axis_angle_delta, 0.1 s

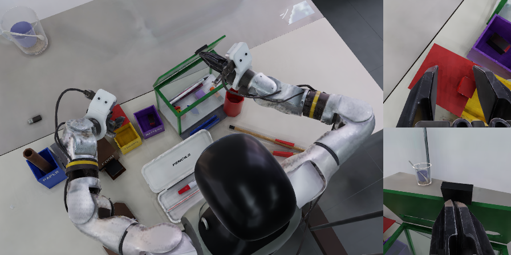R 362 -141 227, 91 41 -8, 41 -91 -2, 0. L 398 99 76, 36 -58 -73, -85 -53 1, 33. Camera -51 124 968, 34 -19 -92, -49 -87 0

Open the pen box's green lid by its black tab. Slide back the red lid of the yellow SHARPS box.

right position: 2.4 -0.2 0.7; rotation: -0.15 -0.50 -0.85 3.5
left position: -0.2 0.4 0.7; rotation: 0.77 0.35 0.53 1.0; gripper: 3.2
